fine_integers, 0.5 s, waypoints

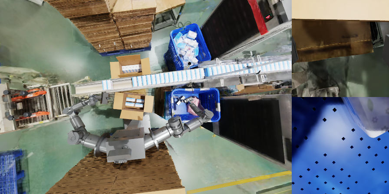R 292 -775 100, 8 -2 -100, 68 -73 7, 91. L 416 295 308, -13 -50 -86, -98 19 3, 65. Camera 336 -214 1592, 4 -1 -100, -10 -99 0
29180,-77534,9999,28696,11387,1006,9134,41621,29462,30844,17099,-20506,4378,6509

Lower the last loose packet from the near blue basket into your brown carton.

30771,-77702,10599,27095,13665,1318,8069,41562,29404,30833,17103,-20517,4366,6381
